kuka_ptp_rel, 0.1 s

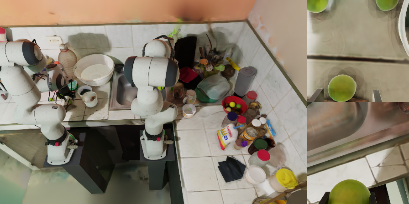R joints -16 -24 1 -154 3 117 3, 315 -375 216, -19 9 -98, -34 -94 -2, 44. L joints 1 5 4 -162 -1 166 4, 366 344 42, 0 0 -100, 4 -100 0, 58. Camera -599 -267 1189, 62 -3 -78, -5 -100 0

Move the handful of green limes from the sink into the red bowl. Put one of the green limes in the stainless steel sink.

R: PTP_REL {A1 -1.16, A2 0.42, A3 -0.82, A4 0.85, A5 -0.25, A6 -0.56, A7 0.23}
R: GRIP(4.1)
L: PTP_REL {A1 0.02, A2 0.71, A3 -0.12, A4 0.16, A5 0.09, A6 0.44, A7 -0.45}
L: GRIP(57.0)
